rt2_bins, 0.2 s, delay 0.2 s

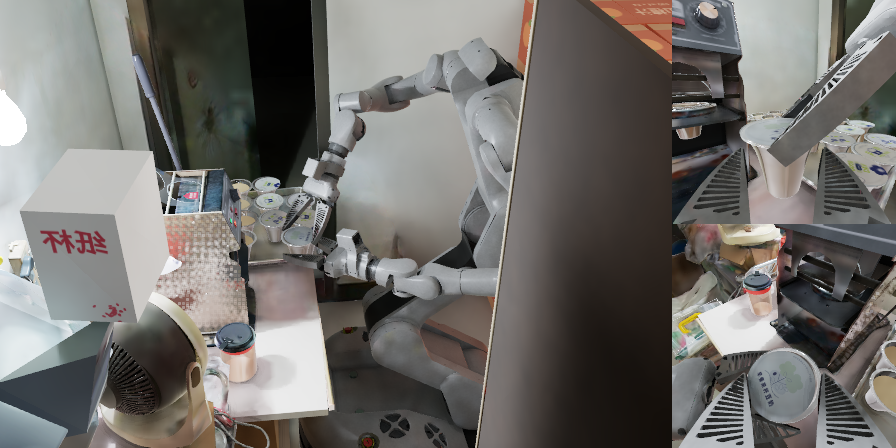R 451 -18 180, 47 51 -72, 74 -68 0, 93. L 458 -14 138, 78 -61 -10, -61 -79 0, 98. Camera 521 1568 1298, -9 -82 -56, -99 11 0

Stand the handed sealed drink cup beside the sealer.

0 128 128 128 128 128 128 65 128 128 128 128 128 128 127
